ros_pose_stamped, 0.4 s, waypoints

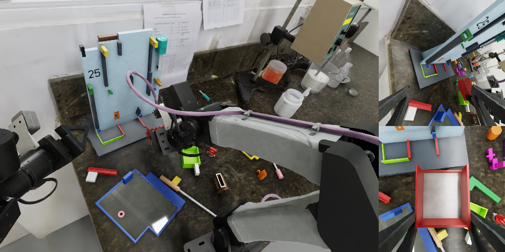R 287 -182 102, 48 2 -88, 8 -100 3, 68. L 327 53 151, 73 -59 -34, -21 -67 72, 90. Camera -34 6 597, 54 -41 -74, -41 -89 20
right_pose: {position: {x: 0.2870, y: -0.1818, z: 0.1019}, orientation: {x: 0.968, y: 0.044, z: 0.248, w: 0.003}}
right_gripper: {position: 0.0679}
left_pose: {position: {x: 0.3268, y: 0.0533, z: 0.1514}, orientation: {x: 0.816, y: 0.075, z: 0.409, w: 0.402}}
left_gripper: {position: 0.0896}

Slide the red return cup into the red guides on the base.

right_pose: {position: {x: 0.3249, y: -0.1449, z: 0.0729}, orientation: {x: 0.956, y: 0.119, z: 0.267, w: -0.032}}
right_gripper: {position: 0.0271}
left_pose: {position: {x: 0.3269, y: 0.0534, z: 0.1514}, orientation: {x: 0.816, y: 0.075, z: 0.409, w: 0.402}}
